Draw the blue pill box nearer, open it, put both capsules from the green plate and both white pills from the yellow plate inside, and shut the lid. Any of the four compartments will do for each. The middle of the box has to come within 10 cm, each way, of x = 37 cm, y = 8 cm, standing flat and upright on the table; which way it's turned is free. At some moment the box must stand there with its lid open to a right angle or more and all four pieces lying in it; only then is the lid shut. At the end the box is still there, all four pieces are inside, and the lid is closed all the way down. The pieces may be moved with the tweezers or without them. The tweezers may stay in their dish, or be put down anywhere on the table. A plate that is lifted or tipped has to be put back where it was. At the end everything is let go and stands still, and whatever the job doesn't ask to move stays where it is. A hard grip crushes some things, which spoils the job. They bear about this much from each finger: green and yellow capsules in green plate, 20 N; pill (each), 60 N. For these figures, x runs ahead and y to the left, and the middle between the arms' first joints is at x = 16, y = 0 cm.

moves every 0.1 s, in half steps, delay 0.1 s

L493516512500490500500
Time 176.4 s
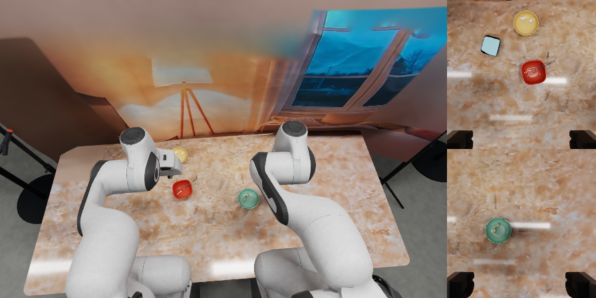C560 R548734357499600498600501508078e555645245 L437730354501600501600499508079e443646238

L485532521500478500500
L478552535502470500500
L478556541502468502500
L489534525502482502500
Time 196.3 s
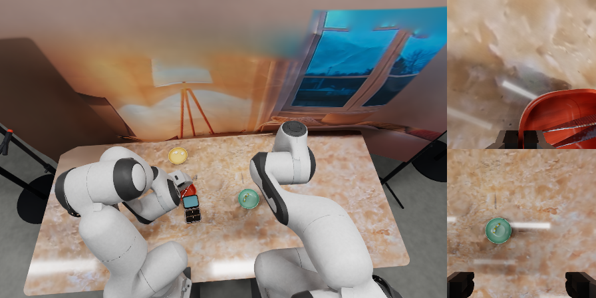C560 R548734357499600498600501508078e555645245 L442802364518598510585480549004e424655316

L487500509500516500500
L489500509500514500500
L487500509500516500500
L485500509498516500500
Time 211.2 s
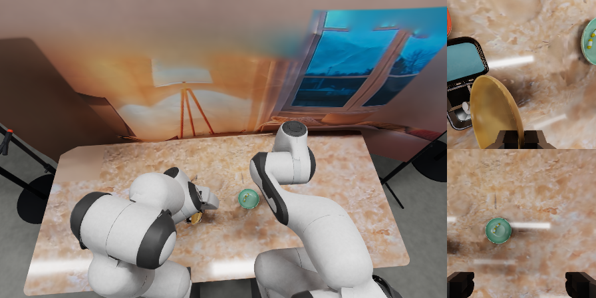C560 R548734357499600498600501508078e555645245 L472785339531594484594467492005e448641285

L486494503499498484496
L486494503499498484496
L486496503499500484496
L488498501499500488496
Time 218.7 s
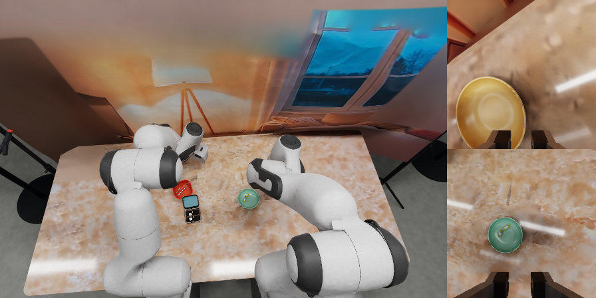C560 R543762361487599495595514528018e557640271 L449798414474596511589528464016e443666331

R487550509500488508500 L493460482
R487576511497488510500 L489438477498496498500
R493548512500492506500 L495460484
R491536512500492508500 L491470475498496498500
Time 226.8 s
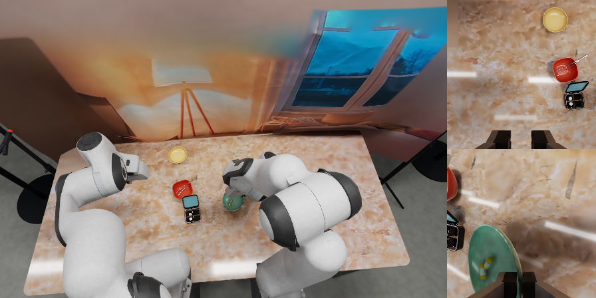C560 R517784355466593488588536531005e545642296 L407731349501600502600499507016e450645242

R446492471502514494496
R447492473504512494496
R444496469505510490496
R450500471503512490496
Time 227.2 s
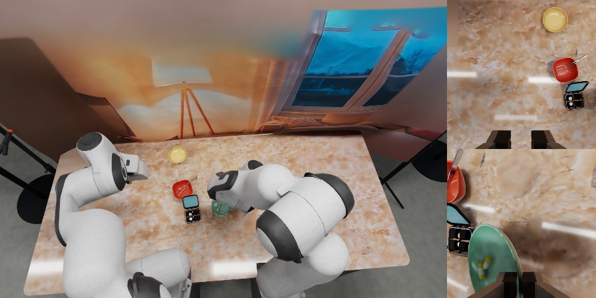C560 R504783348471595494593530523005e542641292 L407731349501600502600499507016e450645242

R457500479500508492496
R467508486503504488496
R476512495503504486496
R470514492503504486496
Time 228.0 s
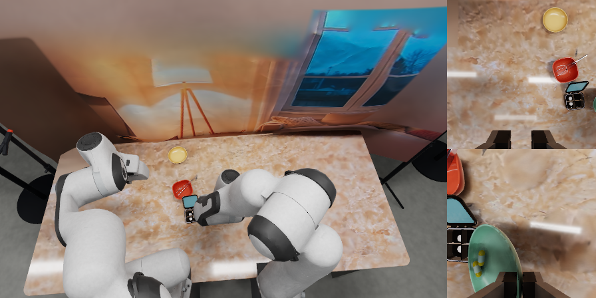C560 R492786343485599498597515518005e536643294 L407731349501600502600499507016e450645242

R488510497500500492496
R492506502500502492496
R492506500500502492496
R490506497502500492496
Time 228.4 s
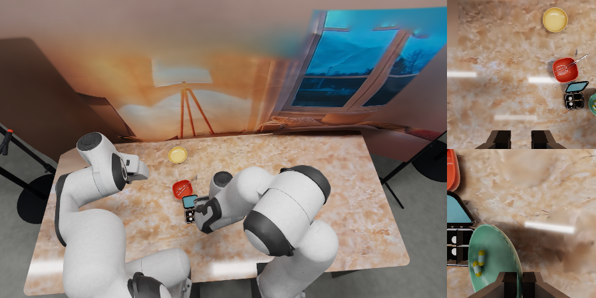C560 R490788343491600499598509518005e534644297 L407731349501600502600499507016e450645242

R492502500
R498500502
hold
hold
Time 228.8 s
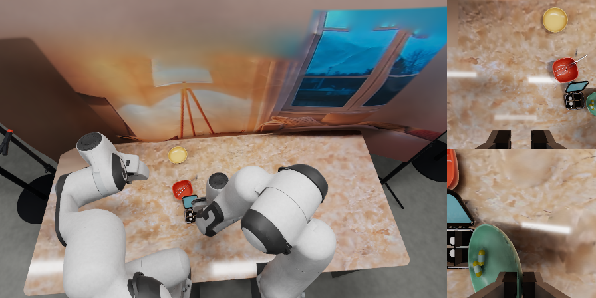C560 R489789343493600500598506518005e533645298 L407731349501600502600499507016e450645242

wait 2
R494500508498500494496
R489500515499500486496
R483500517499502480496
R485498513499502480496
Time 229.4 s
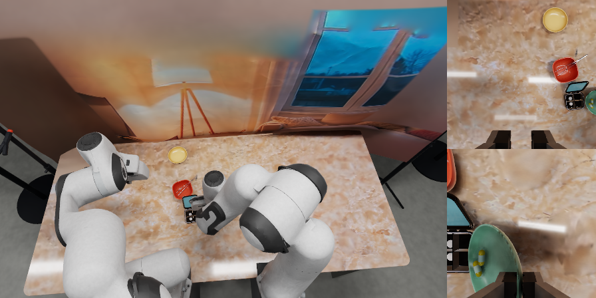C560 R488789344498600499598502519005e532645298 L407731349501600502600499507016e450645242

R488494505501500482496
R490490503503500482496
R492490500505500482496
R490490499503500482496
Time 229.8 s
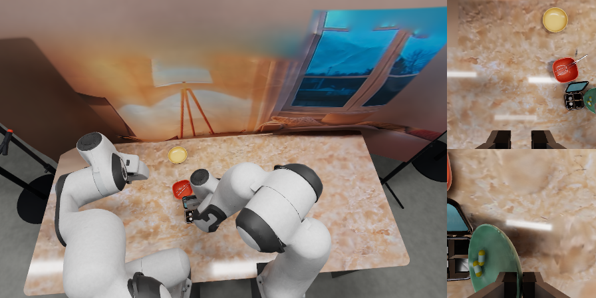C560 R485788346513599500598488518005e530646299 L407731349501600502600499507016e450645242

R490490499503500482496
R490490501503500482496
R490492501505500484496
R490492501503500484496
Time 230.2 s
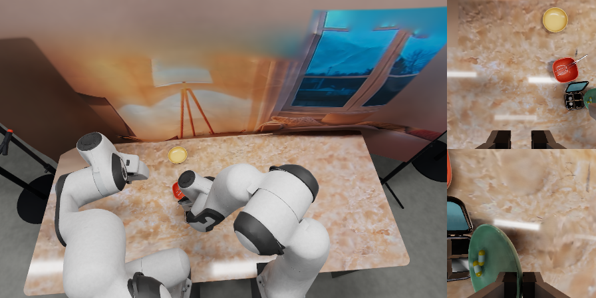C560 R483786345525597502595475518005e528646298 L407731349501600502600499507016e450645242

R490492499503500482496
R488492499503502482496
R486492499505500482496
R488494499505500482496
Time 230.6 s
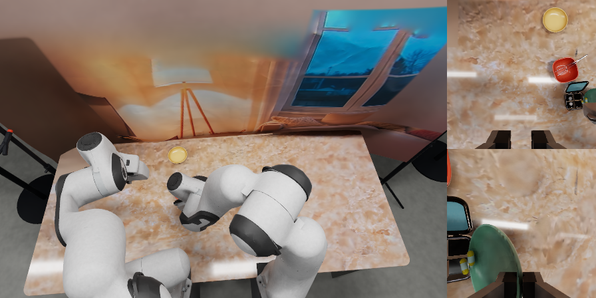C560 R481784345536593503592464517005e525647298 L407731349501600502600499507016e450645242

R492496502503500490496
R492496502503500490496
R494494502503500486496
R490494499503500486496
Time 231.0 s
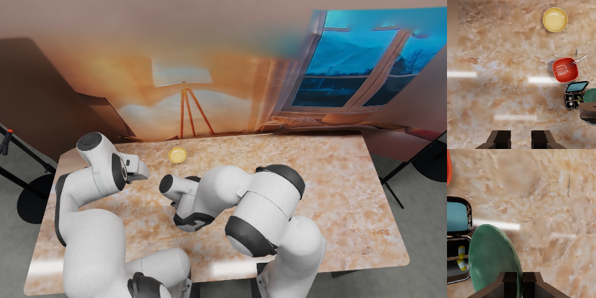C560 R480783345544589505588455517005e523648298 L407731349501600502600499507016e450645242

R488496497502500492496
hold
hold
hold
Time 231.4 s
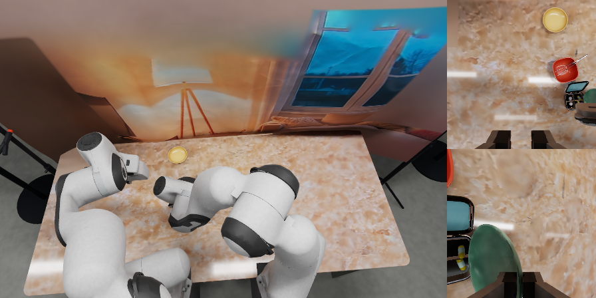C560 R478783344549587506586451517005e521649298 L407731349501600502600499507016e450645242

hold
R514478503499502510496
R528454504497502520496
R552446507492498532496
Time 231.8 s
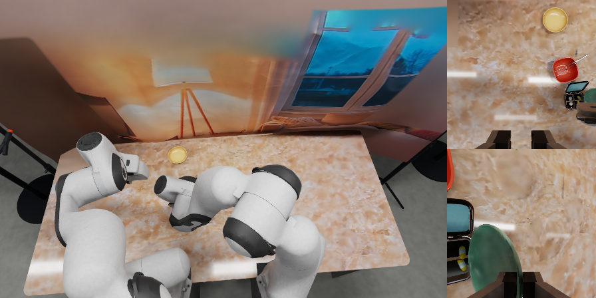C560 R479780345545589505588454516005e524648297 L407731349501600502600499507016e450645242

R564456510492494536496
R565488516494492534496
R565506520494490530496
R547512515495492522496
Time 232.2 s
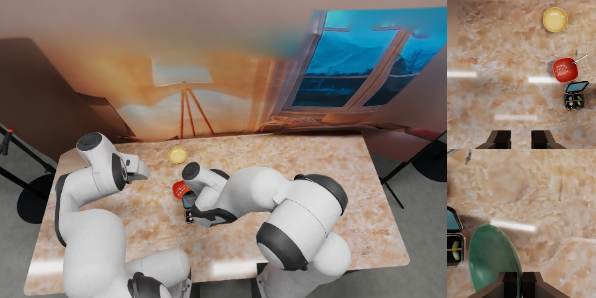C560 R492773348523597503595477522005e541641289 L407731349501600502600499507016e450645242

R547512517495494522496
R551510519494492526496
R553510521497492524496
R553512519495490524496
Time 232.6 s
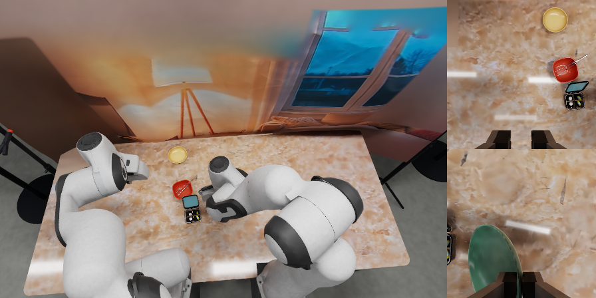C560 R503776353506600500596494528005e546640289 L407731349501600502600499507016e450645242

R549512519493490526496
R549512519493492524496
R553512521495490522496
R549514521493490524496
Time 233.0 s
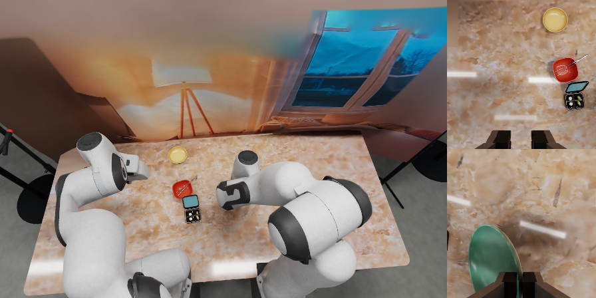C560 R513778357492600496594509533005e549640290 L407731349501600502600499507016e450645242

R551512521493492524496
R549518523493492522496
R547524521493490522496
R541522518493492518496
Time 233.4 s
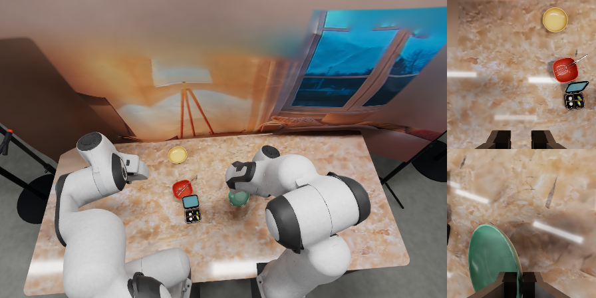C560 R524781361475596489588527539005e548642296 L407731349501600502600499507016e450645242

R533532518495494514496
R525546513495494512496
R523546509498496508496
R517542513
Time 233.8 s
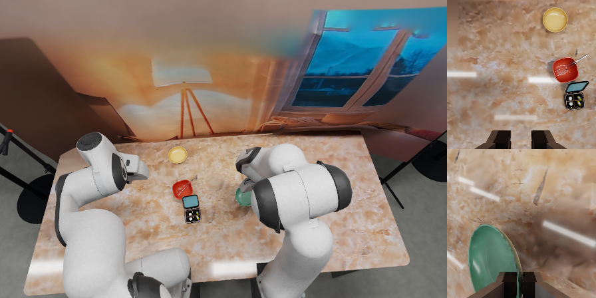C560 R531788363467593484583537542005e542645304 L407731349501600502600499507016e450645242

R508538508502498502496
R514546503
R510540507502498494496
R500526506504500494496
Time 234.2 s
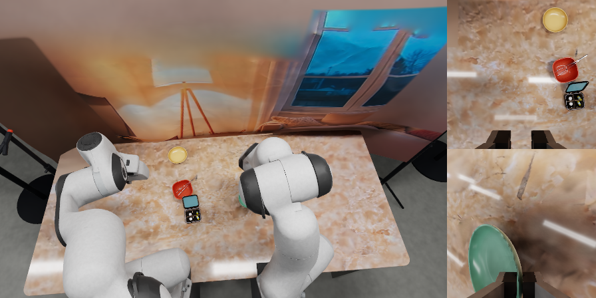C560 R535797364466593483582538543005e535651314 L407731349501600502600499507016e450645242

R500524500504500494496
R502524500502500494496
R504512504
R500512502502500496496
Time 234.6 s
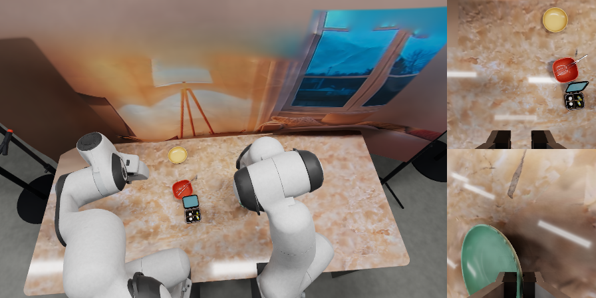C560 R535802365471594485584533544005e532654318 L407731349501600502600499507016e450645242

R500514500504500496496
R500518500504500494496
R500516498502500494495
R500510500
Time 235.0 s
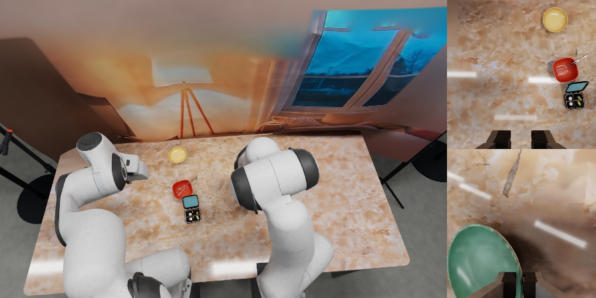C560 R535805366474596487585529545006e530655319 L407731349501600502600499507016e450645242

R500508500502500496495
R500506500
R500506500
hold
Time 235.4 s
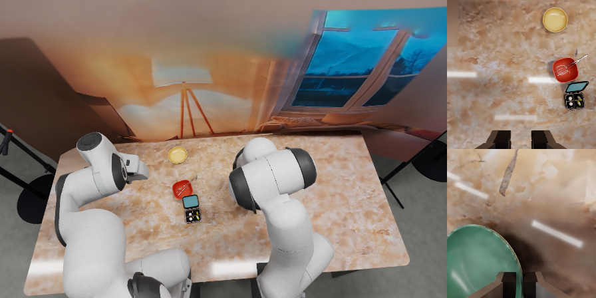C560 R535806366476596488585527545006e529656320 L407731349501600502600499507016e450645242

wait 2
R500502498500500500514
R500502498500500500512
R500502500500500500511
hold
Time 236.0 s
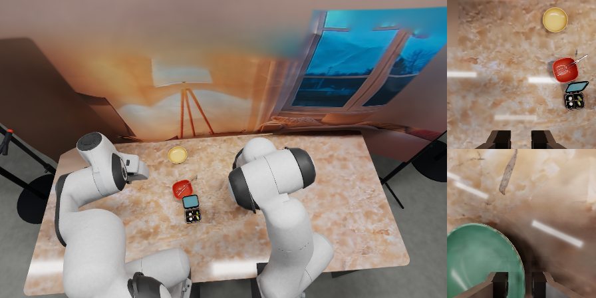C560 R535806365476596488585527545019e529656320 L407731349501600502600499507016e450645242

hold
hold
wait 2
R502488500
R506476502
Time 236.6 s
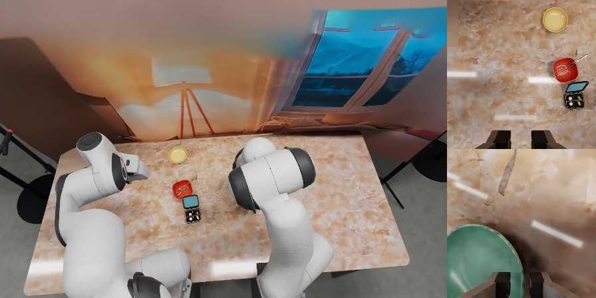C560 R535806366476596488585527545016e529656321 L407731349501600502600499507016e450645242

R508454502
R506444500
R490440497
R476444495500502496500
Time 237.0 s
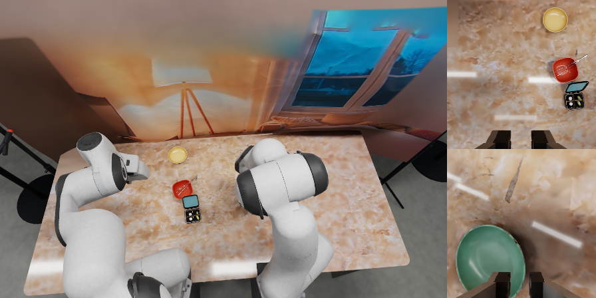C560 R537799367475596488585527545016e534651315 L407731349501600502600499507016e450645242

R453460489502504494515
R439474484502506492515
R451488487502504494508
R450492491502504494500
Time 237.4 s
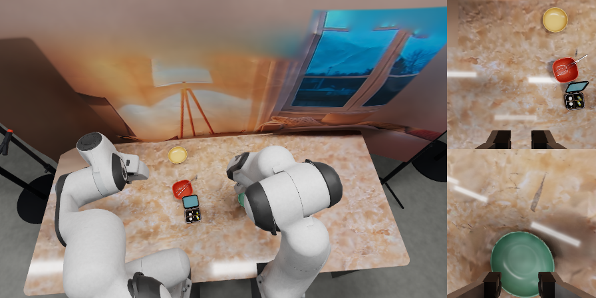C560 R527790365478597490587524543031e538646305 L407731349501600502600499507016e450645242

R445496489502508494500
R429498484502506492500
R455500489502504494500
R462498494502504494500
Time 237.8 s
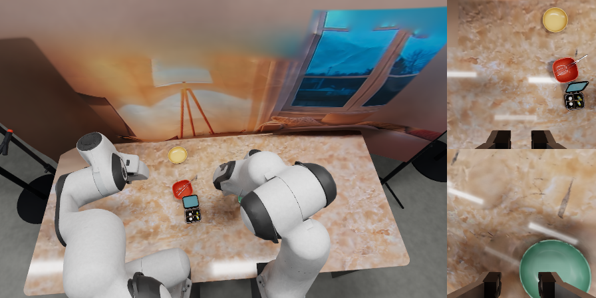C560 R514789362482598493590520540031e535645302 L407731349501600502600499507016e450645242

R452498493502506494500
R425498486502506492500
R453500489502504494500
R464500496502504494500
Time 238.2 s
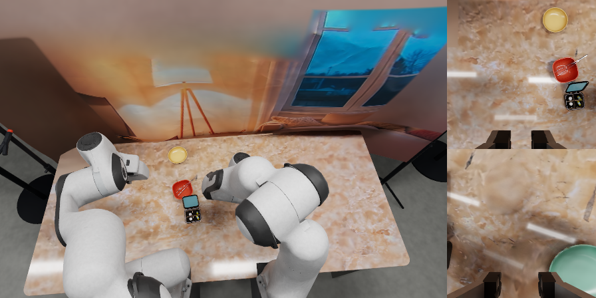C560 R503789360485599495592515537031e531646300 L407731349501600502600499507016e450645242

R452496495502506496500
R425498486502506494500
R453502489502504494500
R462502496502504494500
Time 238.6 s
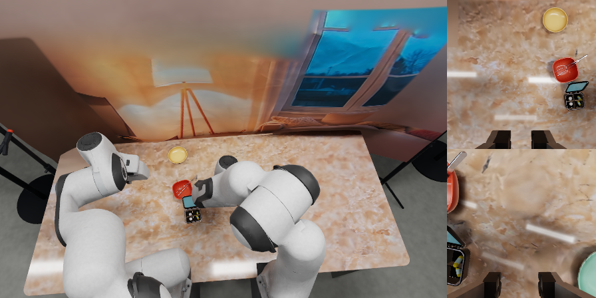C560 R492788358488599497593512534031e527646299 L407731349501600502600499507016e450645242

R450496495500506494500
R425496486500506492500
R455502489502504494500
R464500496502504494500
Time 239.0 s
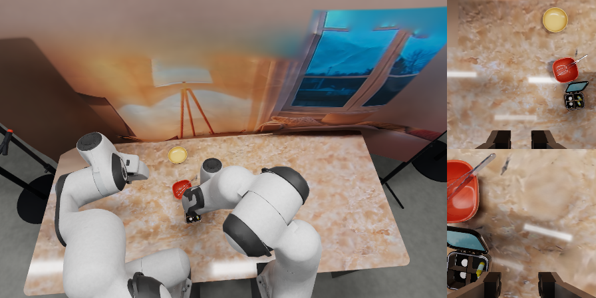C560 R481788355492600498595508530031e523648297 L407731349501600502600499507016e450645242

R452496495502506494500
R431496488502506492500
R454502491502504494500
R474502498500504496500
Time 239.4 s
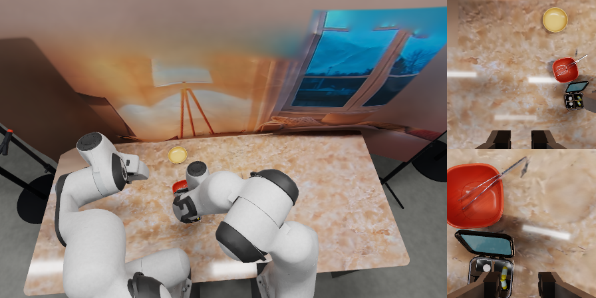C560 R471787353496600499596504527031e518649295 L407731349501600502600499507016e450645242

R474496498
R466498494500502496500
R472502494
R480502497502502496500
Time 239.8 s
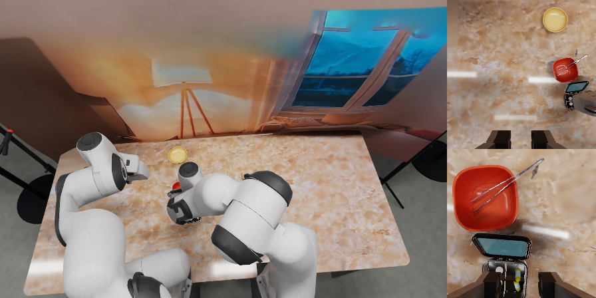C560 R465788352498600500597502525031e515651294 L407731349501600502600499507016e450645242

R486498499
R486498497500502498500
R486498499
R484500499500502496500
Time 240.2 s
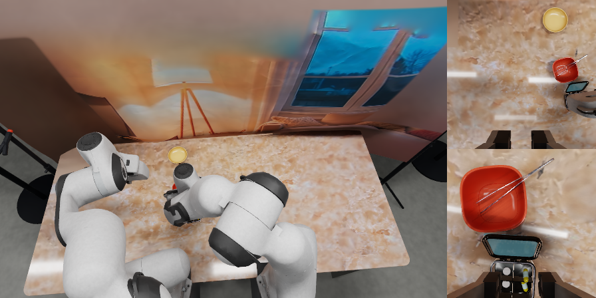C560 R462787352499600500597501524031e514651294 L407731349501600502600499507016e450645242

R486500497
R492500498
hold
hold
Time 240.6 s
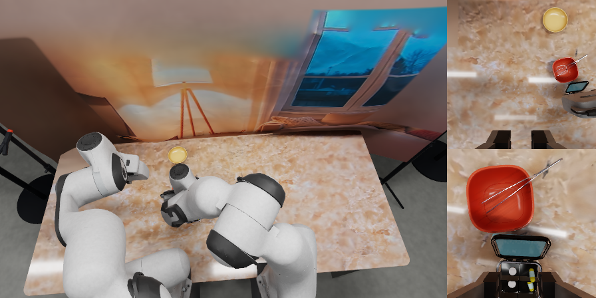C560 R460787351500600500597500524031e512652293 L407731349501600502600499507016e450645242

hold
hold
R495504524
R491510546
R490522564
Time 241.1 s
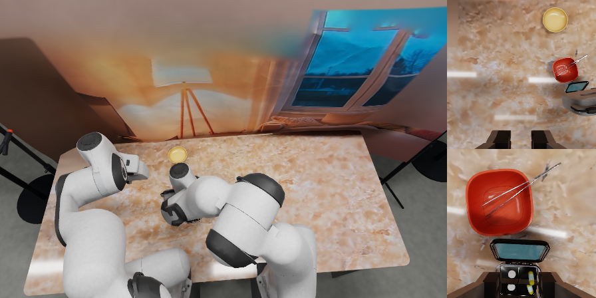C560 R459788354501600501597499523031e511653294 L407731349501600502600499507016e450645242

R488528561
R490536537
R491542518
R496534494
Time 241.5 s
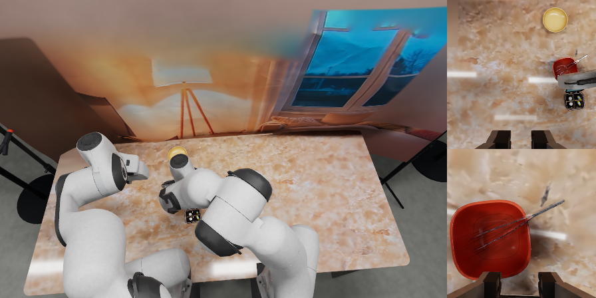C560 R458794365501600500597499523031e505659300 L407731349501600502600499507016e450645242

R499520486
R503498476
R506484470
R506476466
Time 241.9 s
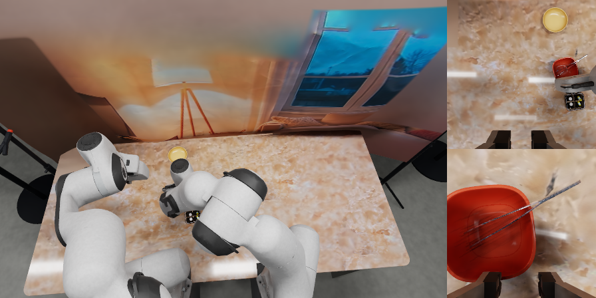C560 R458797361501600500597499523031e504660300 L407731349501600502600499507016e450645242

R508476466
R508482464
R508484460
R509490456
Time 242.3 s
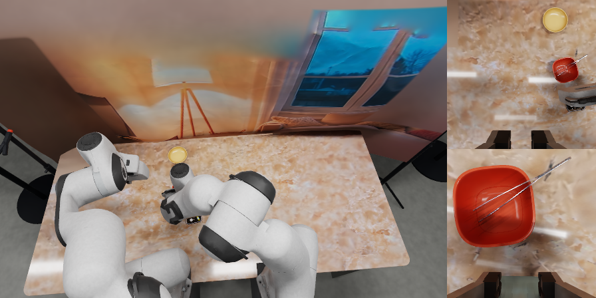C560 R459793355501600500597499523031e508656297 L407731349501600502600499507016e450645242

R511496457
R510508461
R508516462
R504524466
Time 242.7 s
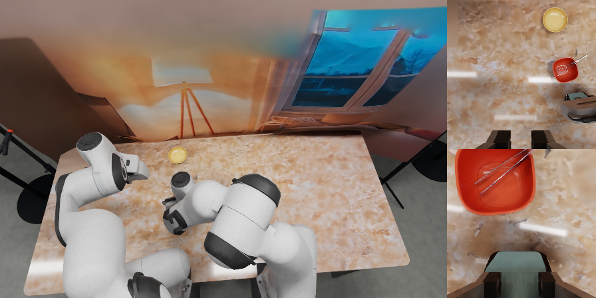C560 R461793345501600500597499524031e510653293 L407731349501600502600499507016e450645242

R504528472
R501520486
R502518492
R502516492
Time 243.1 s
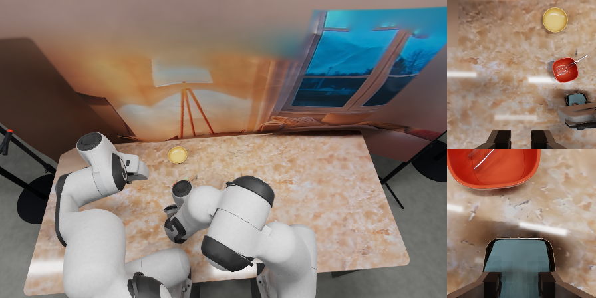C560 R462798340501600500597499523031e508655293 L407731349501600502600499507016e450645242

R503522490
R500516494
R498512496
R500510498
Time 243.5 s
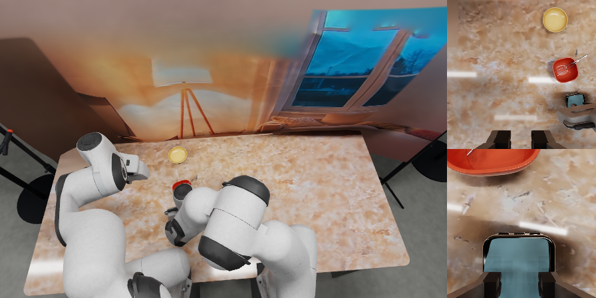C560 R463801338501600500597499523031e506656293 L407731349501600502600499507016e450645242

R500514496
R498512498
R498508498
R498508500
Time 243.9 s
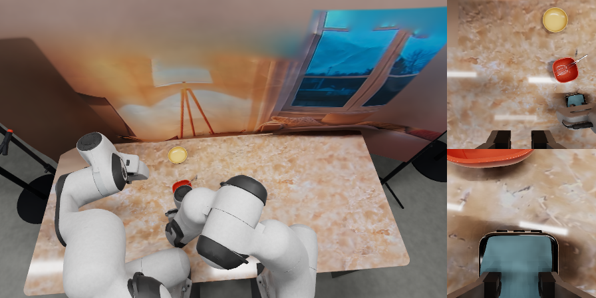C560 R463803337501600500597499523031e505657294 L407731349501600502600499507016e450645242

R500506500
hold
hold
hold
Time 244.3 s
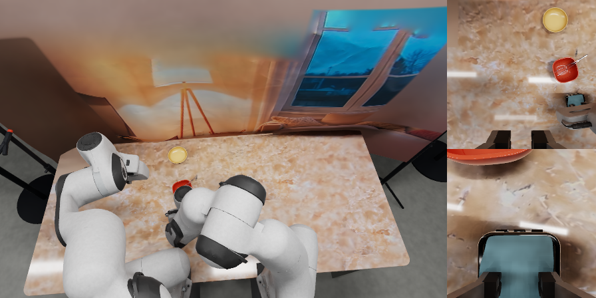C560 R463804337501600500597499523031e504658294 L407731349501600502600499507016e450645242

R500484500
R500466500
R504440494
R509426488
R513426487500500500540
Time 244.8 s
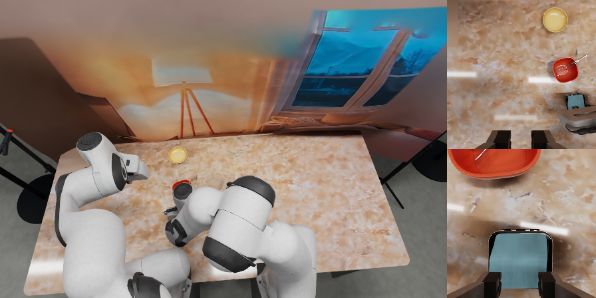C560 R462798337500600500597500523031e509654292 L407731349501600502600499507016e450645242

R513432487500500500540
R511452491500500498532
R506468492500500498511
R504488496
